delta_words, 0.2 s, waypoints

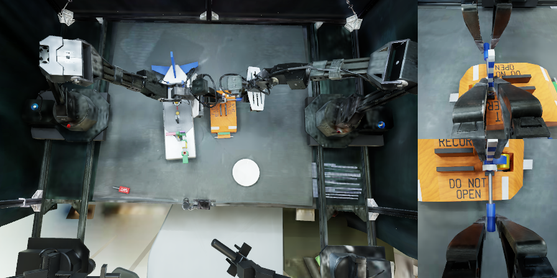R 126 902 317, -36 93 -1, -4 0 100, 10. L 43 895 313, 92 39 4, 4 0 -100, 6. Camera 963, 0 98 18, 100 0 0

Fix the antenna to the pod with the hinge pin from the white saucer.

R left 3 down 1 tipaway 0 close 10 L tipaway 0 close 6
